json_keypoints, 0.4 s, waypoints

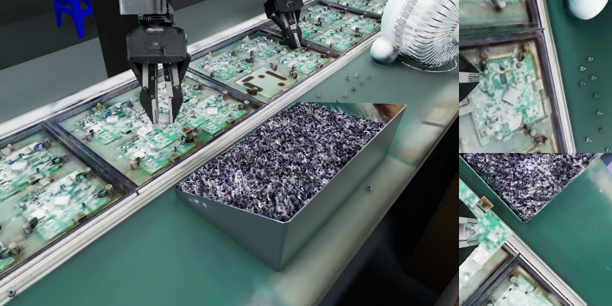R 387 -376 92, 29 -28 -92, -71 -71 -1, 18. L 292 126 13, 56 -16 -81, -26 -96 1, 0. Camera 771 -659 404, -51 57 -64, 74 67 1
{"right": {"points": [352.5, -342.2, 201.6, 400.5, -362.6, 91.9, 373.5, -389.4, 91.7]}, "left": {"points": [224.6, 145.2, 110.7, 289.4, 116.5, 13.4, 294.7, 135.8, 13.3]}}

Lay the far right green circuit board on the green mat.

{"right": {"points": [424.2, -456.8, 189.1, 465.2, -484.6, 79.3, 450.8, -498.5, 79.3]}, "left": {"points": [222.8, 146.3, 107.8, 286.4, 118.5, 9.5, 291.6, 137.8, 9.4]}}
